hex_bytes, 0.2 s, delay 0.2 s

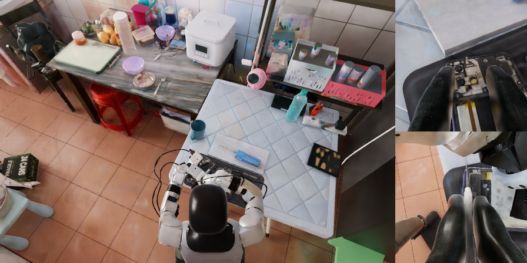R -41 1088 440, -49 78 38, 60 -2 80, 7. L 15 1110 556, 72 44 54, 60 -1 -80, 27. Camera 1158, -2 83 55, 100 2 0

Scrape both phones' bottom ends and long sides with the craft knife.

7FA804800800800800FFF7FF805803800800800AE4
